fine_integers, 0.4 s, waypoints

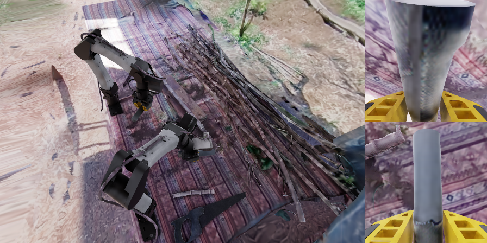R 291 -200 88, 43 -14 -89, -30 -95 1, 28. L 145 167 63, -20 -12 -97, 66 -75 -4, 30. Camera 96 -508 881, 22 51 -83, 92 -39 0
29131,-19964,8821,29481,-4467,7060,2802,14501,16672,6328,28772,10927,-3593,3013

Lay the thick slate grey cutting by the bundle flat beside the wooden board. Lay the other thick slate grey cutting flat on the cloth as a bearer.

23614,-9456,7661,30565,1315,7447,0,18512,21366,5310,30749,3239,-3702,0
